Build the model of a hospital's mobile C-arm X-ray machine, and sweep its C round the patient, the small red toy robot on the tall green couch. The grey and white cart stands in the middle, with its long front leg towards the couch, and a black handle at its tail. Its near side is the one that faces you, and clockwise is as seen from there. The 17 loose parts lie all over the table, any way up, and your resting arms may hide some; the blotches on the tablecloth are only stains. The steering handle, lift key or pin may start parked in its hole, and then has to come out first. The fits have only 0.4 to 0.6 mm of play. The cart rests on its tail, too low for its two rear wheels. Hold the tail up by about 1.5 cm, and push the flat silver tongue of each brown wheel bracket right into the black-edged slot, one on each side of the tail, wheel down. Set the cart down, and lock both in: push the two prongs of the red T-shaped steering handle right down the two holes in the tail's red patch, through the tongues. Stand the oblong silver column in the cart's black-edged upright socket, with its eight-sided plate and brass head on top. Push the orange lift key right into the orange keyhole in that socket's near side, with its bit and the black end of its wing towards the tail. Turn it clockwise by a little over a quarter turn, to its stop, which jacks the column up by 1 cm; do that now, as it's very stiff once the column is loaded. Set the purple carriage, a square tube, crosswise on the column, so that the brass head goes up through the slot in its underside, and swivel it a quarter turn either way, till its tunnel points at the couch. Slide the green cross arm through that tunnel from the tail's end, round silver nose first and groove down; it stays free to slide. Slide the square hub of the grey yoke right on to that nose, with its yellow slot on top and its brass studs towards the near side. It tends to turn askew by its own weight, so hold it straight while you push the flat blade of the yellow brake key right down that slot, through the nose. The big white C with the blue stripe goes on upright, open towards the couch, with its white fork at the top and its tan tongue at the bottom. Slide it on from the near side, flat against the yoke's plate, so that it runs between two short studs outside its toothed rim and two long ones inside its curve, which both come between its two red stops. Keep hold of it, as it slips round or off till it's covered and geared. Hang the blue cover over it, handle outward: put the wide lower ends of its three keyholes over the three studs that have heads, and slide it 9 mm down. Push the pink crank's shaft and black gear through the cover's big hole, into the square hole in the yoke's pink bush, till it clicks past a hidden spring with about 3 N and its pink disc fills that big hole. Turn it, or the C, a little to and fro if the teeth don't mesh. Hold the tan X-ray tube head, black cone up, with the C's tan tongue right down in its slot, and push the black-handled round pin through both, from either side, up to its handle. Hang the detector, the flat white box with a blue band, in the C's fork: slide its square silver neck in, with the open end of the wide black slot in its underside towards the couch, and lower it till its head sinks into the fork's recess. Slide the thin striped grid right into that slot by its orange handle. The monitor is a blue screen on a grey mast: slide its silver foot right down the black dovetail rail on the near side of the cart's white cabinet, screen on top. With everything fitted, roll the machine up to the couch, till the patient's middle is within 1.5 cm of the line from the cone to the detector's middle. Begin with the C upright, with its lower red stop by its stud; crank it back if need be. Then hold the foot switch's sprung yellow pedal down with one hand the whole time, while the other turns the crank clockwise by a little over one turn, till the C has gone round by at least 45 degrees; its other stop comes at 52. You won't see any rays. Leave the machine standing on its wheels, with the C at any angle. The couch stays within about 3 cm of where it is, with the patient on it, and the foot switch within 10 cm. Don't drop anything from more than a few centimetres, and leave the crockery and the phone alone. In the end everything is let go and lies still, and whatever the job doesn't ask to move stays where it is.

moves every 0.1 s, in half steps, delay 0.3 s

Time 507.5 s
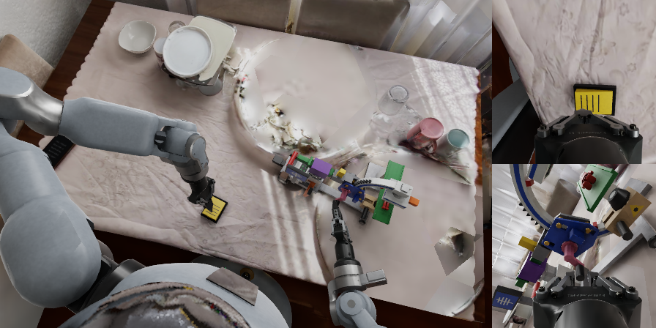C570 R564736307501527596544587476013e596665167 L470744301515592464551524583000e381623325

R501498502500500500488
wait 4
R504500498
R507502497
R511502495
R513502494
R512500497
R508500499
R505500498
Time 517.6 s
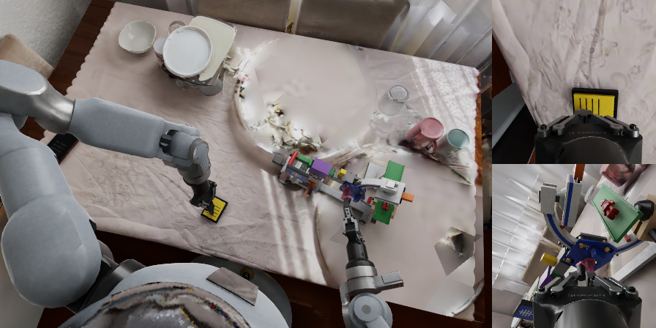C570 R568723306501527596544587476013e596658160 L470749300514592463551525583000e385624328

R503508497
R505510496
R506512495
R503510497
R501512497
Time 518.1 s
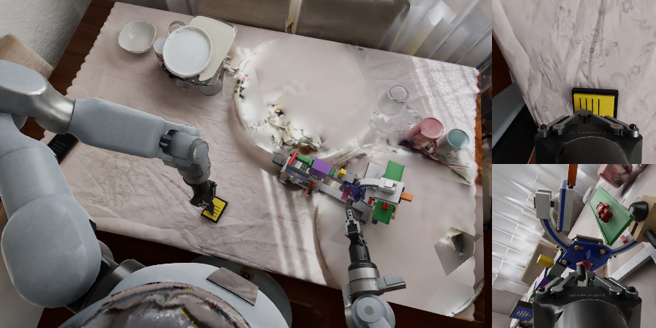C570 R570724304501526596544587476013e596657160 L470749300514592463551525583000e385624328

R501514497
R502518495
R500512496
R498514496
R497518499
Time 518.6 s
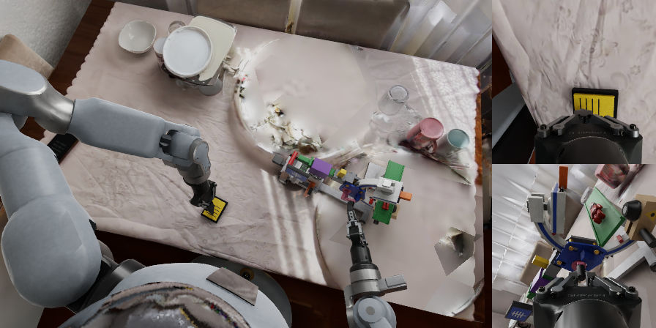C570 R571726304501526597544587476013e596658160 L470749300514592463551525583000e385624328

R497522499
R497516497
R496512500
R494516501
R492520501
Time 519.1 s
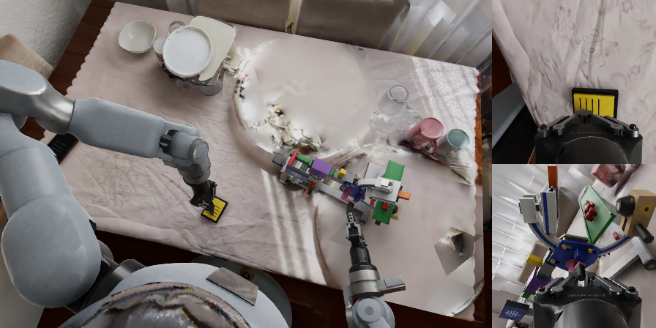C570 R572729304501526597543587476013e595660160 L470749300514592463551525583000e385624328

R492514501
R490512502
R488514503
R486516504
R490512502
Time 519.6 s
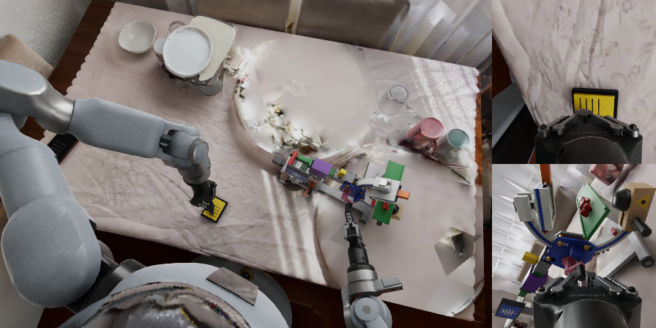C570 R571732304501526597544587476013e594662160 L470749300514592463551525583000e385624328

R488510503
R485510505
R483512506
R486508504
R485506505
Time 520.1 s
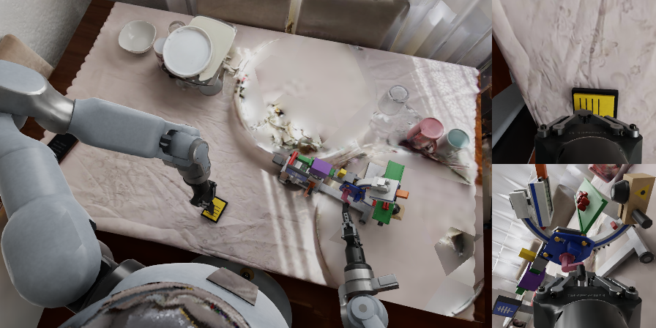C570 R569734305501526596544587476013e592664161 L470749300514592463551525583000e385624328

R483506506
R479506507
R485504505
R483500506
R481500506e488514499
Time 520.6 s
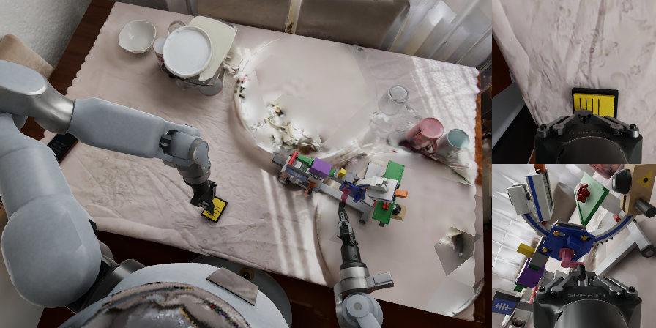C570 R567735306501526596544587476013e591666161 L470749300514592463551525583000e385624328

R477498508e487516499
R483498506
R483496506
R481494506
R477492508
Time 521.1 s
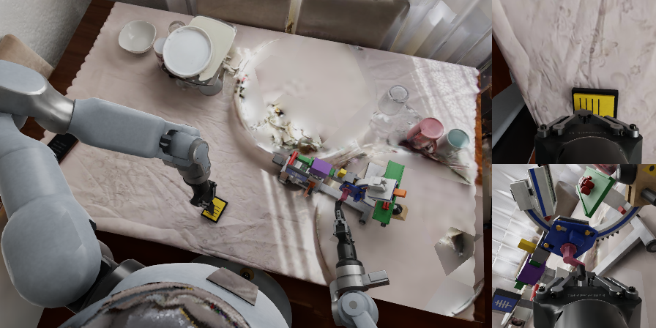C570 R565735307502527596544586475013e590668161 L470749300514592463551525583000e385624328

R481492506
R481488506
R479486507
R477482508
R480484509
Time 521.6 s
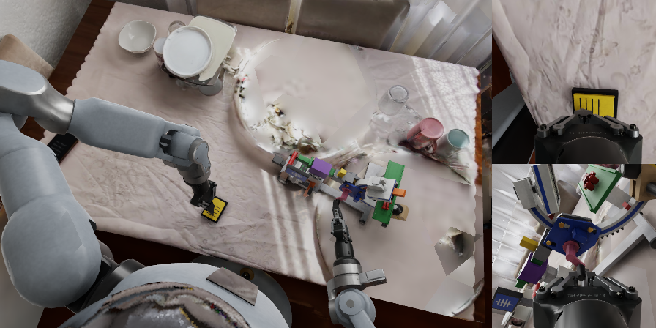C570 R564735308502527596543586474013e589669161 L470749300514592463551525583000e385624328

R482480508
R482478508
R482476508
R485480507
R489486505
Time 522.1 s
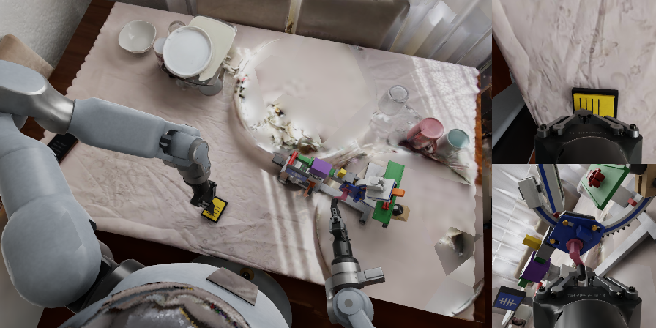C570 R562733308502528596543586474013e589669162 L470749300514592463551525583000e385624328

R494490505
R494490505
R493492503
R495492502
R495492502
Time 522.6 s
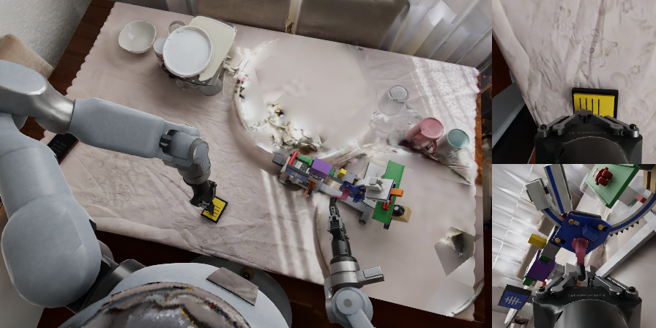C570 R561732309501528596543586474013e589669162 L470749300514592463551525583000e385624328

R495492502
R495492502
R495494502
R496496502
hold
hold
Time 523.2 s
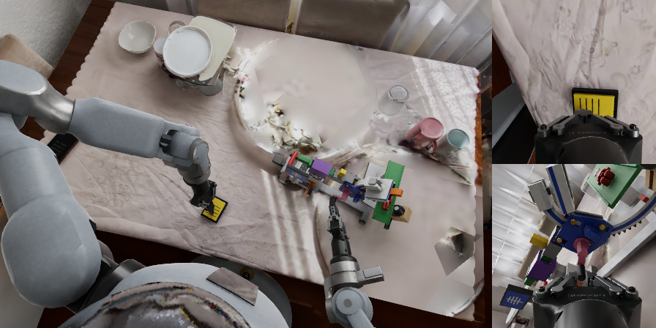C570 R560731309501527596543587475013e589669162 L470749300514592463551525583000e385624328

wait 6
R498500501500500500516
R498500501500500500516
R498500501500500500513
R499504498
R499506498
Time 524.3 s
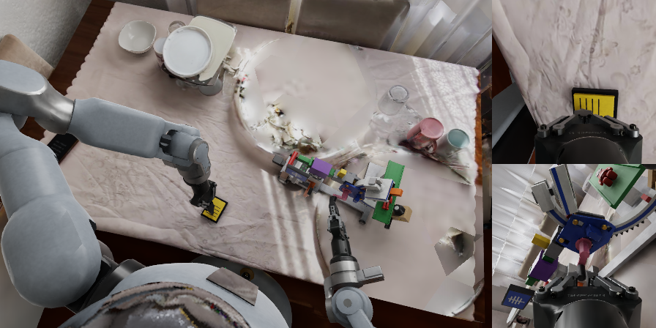C570 R560730309501526597544587476024e589669162 L470749300514592463551525583000e385624328

R499506498
R499506498
R499506494 L500500500
R500504489 L500496500
R500500476 L500486500
R499500463 L500476500
R501496447 L500462500
R500492441 L501452497
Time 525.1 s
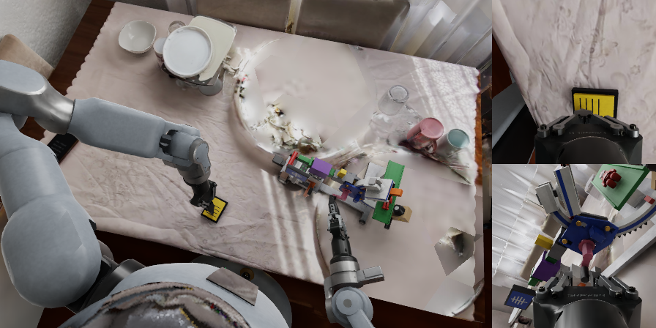C570 R560729308501525597544587477027e590667161 L470748300514592464550525583000e385623328

R500498456 L504464498
R499498463e498474477 L503470497
R502496464e496474476 L501470497
R499498463 L503470497
R500498470 L504476498
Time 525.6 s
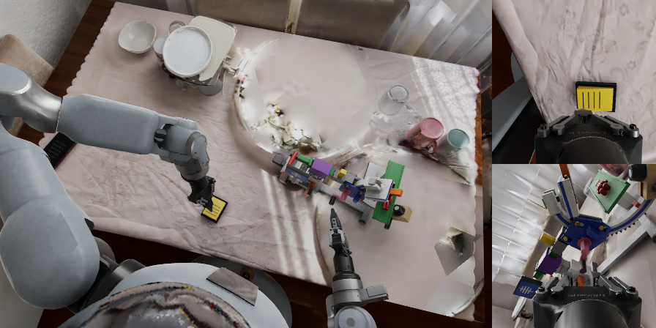C570 R560726297501526597544587477027e593659156 L469740300514592464550525583000e381620326

R500500476 L503480497e497484499
R502502479 L504484498e500482500
R503502481e491490484 L501486497
R502502484e490492483 L500486496
R499502483 L500486496
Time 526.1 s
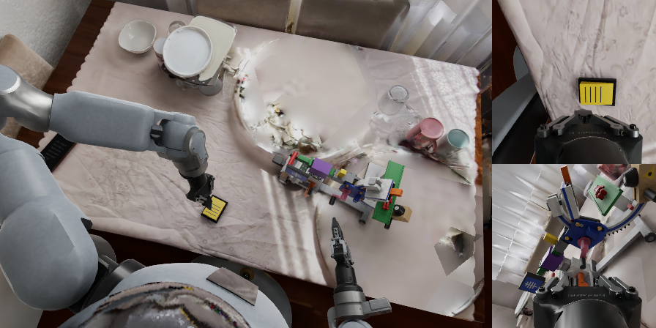C570 R560725291501526597544587477027e593653153 L470735301514592464550525583000e380618324

R499502483 L500488496
R501504488 L501492497
R502506495 L501496497
R503504497 L501496497
R503504497 L501496497
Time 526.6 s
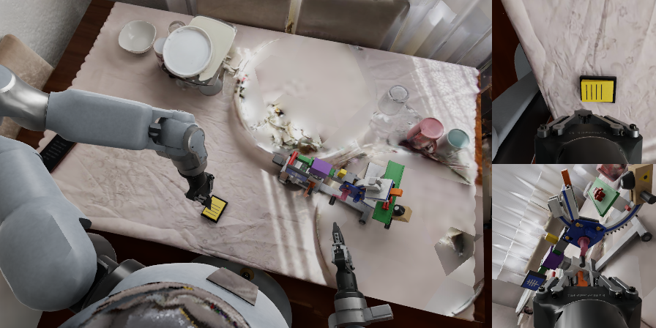C570 R559724288501526597544587477027e592651151 L470733300514592464550525583000e379617324

R502506495
R502506495
R503506497
R503506497
R503506497
R503506497
R503506497
R501506497
R501504497
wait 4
L499494503499500498533
L500488504499500498533
L497478512500500500540
L496468515500500500525
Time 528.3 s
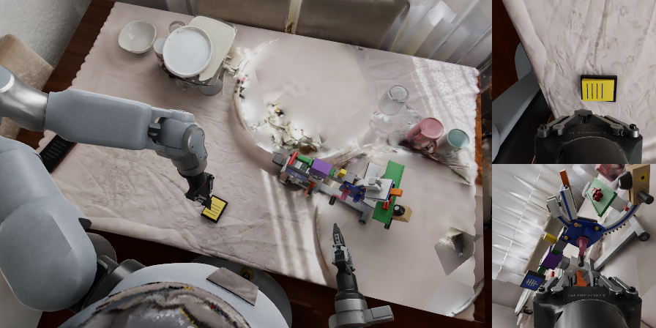C570 R560724287501526596544587476027e593651150 L470732300515592463551525582006e378616323

L498472514502500499514
L498482510500500500505
L497492503
L500498504
hold
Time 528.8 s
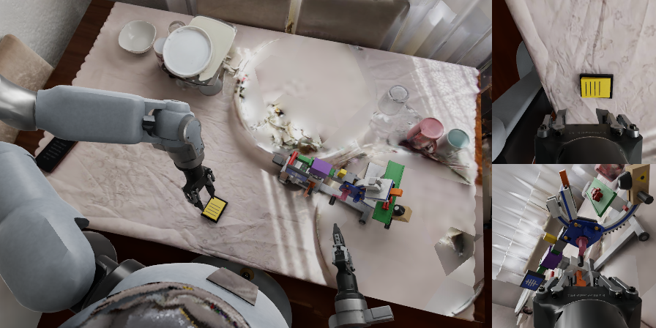C570 R560724287501526596544587476027e593651150 L469726302515592463551525582048e376615321

hold
hold
hold
hold
hold
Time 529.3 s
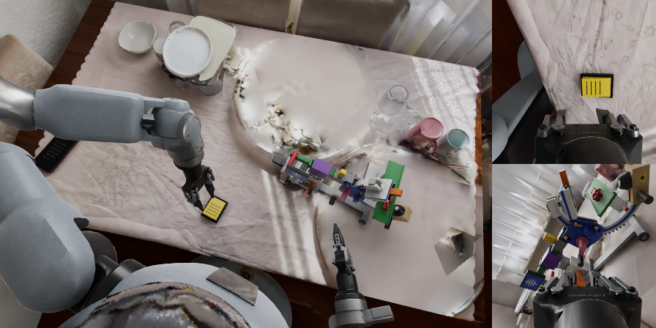C570 R560724287501526596544587476027e593651150 L469725303515592463551525582049e375615321

hold
hold
hold
hold
hold
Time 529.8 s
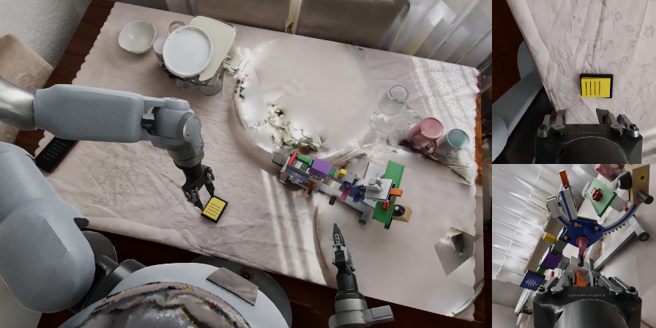C570 R560724287501526596544587476027e593651150 L469725303515592463551525582049e376615321

hold
hold
hold
hold
hold
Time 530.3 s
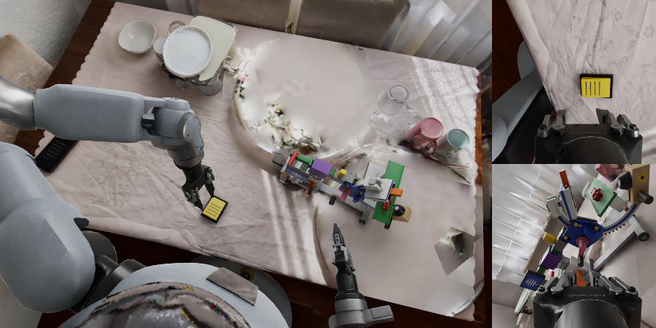C570 R560724287501526596544587476027e593651150 L469725303515592463551525582049e376615321

done
